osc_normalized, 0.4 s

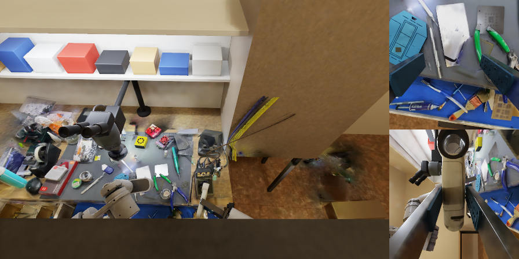R 256 -33 178, 51 86 0, 1 -1 -100, 31. L 357 247 83, 36 5 -93, 16 -99 1, 77. Base. Camera 60 1 882, 61 0 -79, 0 -100 0

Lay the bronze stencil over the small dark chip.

[0.000, 0.000, 0.000, 0.000, 0.000, 0.000, 1.00, 0.000, 0.000, 0.000, 0.000, 0.000, 0.000, -0.67, -0.001, -0.124, 0.000]
